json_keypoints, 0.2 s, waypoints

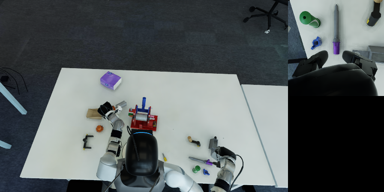R 111 -405 73, -6 28 -96, 96 -26 -14, 29, tips -14 65 129, -15 103 127, -50 43 60. L 406 199 49, 35 -11 -93, 80 55 23, 18, tips 6 69 123, 8 94 129, 45 40 55. Camera -152 3 1053, 56 -1 -83, 2 -100 3
{"right": {"points": [118.6, -438.9, 187.8, 87.9, -398.9, 76.2, 134.6, -411.6, 69.5], "thumb": [-14.4, 65.5, 129.5], "index": [-15.0, 102.7, 126.7], "middle": [-49.7, 42.9, 59.8]}, "left": {"points": [363.9, 212.7, 161.0, 421.1, 209.6, 53.8, 390.6, 188.7, 44.9], "thumb": [5.5, 69.5, 122.9], "index": [7.8, 94.1, 128.9], "middle": [45.0, 39.8, 54.7]}}

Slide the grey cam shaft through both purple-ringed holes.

{"right": {"points": [114.3, -441.1, 188.0, 79.2, -401.7, 76.8, 131.4, -416.7, 68.6], "thumb": [-14.4, 65.6, 129.5], "middle": [-49.7, 42.9, 59.6]}, "left": {"points": [364.2, 210.9, 190.4, 416.1, 205.7, 81.8, 400.2, 194.7, 76.6]}}
